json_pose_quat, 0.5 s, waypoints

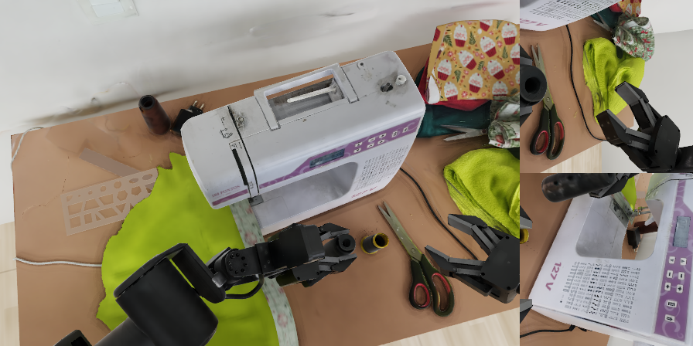R 277 -266 176, 54 68 -50, 79 -62 0, 60. L 255 -105 166, 26 -86 -44, -96 -29 0, 34. Camera 164 25 808, 31 2 -95, 5 -100 0
{"right": {"position": [0.277, -0.266, 0.176], "rotation": [0.217, -0.779, -0.380, -0.450], "gripper": 0.060}, "left": {"position": [0.255, -0.105, 0.166], "rotation": [0.316, 0.682, -0.506, 0.422], "gripper": 0.034}}

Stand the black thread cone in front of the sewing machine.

{"left": {"position": [0.258, -0.119, 0.089], "rotation": [0.318, 0.681, -0.508, 0.421], "gripper": 0.000}}
